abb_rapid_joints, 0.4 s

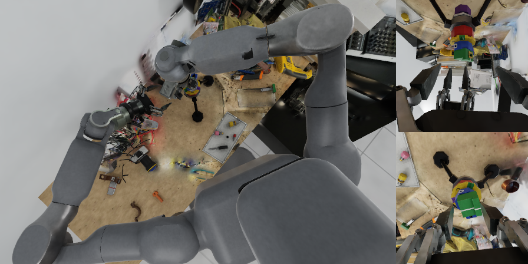R joints 54 80 -87 89 27 -32 -73, 463 15 261, 11 -15 -98, 77 64 -1, 47. L joints -28 -19 75 -105 122 -8 -41, 459 121 265, 22 -80 -56, 97 24 5, 87. Camera 172 95 1094, 11 -5 -99, -39 -92 0
T_ROB_R: MoveAbsJ [54.4,80.4,-87.0,88.9,26.5,-31.6,-72.8], vmax, fine, tool0;
T_ROB_R: g_MoveTo 46.7;
T_ROB_L: MoveAbsJ [-27.9,-19.0,74.9,-105.4,122.0,-8.3,-40.9], vmax, fine, tool0;
T_ROB_L: g_MoveTo 87.3;

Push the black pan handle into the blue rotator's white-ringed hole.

T_ROB_R: MoveAbsJ [60.3,79.6,-88.2,89.5,44.2,-41.5,-69.7], vmax, fine, tool0;
T_ROB_R: g_MoveTo 26.5;
T_ROB_L: g_MoveTo 88.2;
